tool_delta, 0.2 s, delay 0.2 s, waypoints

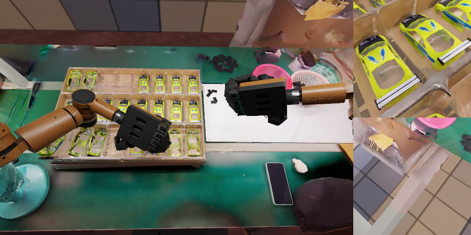R 286 523 366, 32 38 87, 93 3 -36, 73, tips -96 -70 152, -119 -144 154, -95 -164 153, -37 -90 44, -19 -109 35. L -65 680 218, 18 91 36, 98 -22 5, 28, tips -93 76 147, -107 125 140, -63 119 142, -37 90 43, -19 109 35. Camera 776, 2 91 41, 100 -3 0

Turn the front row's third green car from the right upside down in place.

R500500500500500500499t502500500i499499499m500500500r499500499l500500500 L518526451498499507498i500500500m500501500r499500499l500500500
